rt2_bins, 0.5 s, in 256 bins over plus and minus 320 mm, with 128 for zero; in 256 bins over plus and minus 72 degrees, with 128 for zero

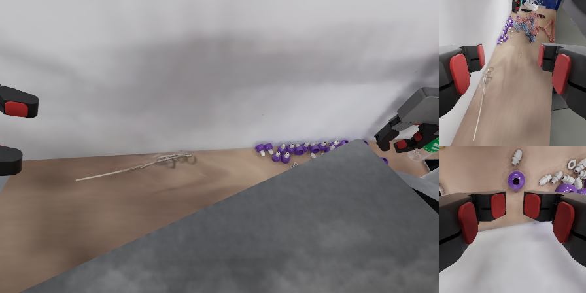R 254 -836 66, 0 0 -100, 56 83 0, 9. L 470 193 496, -14 -79 -60, -99 17 1, 106. Base. Head -25 55. Camera 126 -28 778, 50 -22 -84, -42 -91 -1

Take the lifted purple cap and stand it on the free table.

0 125 134 126 128 128 159 1 128 128 128 128 128 128 0 128 128 128 128 128
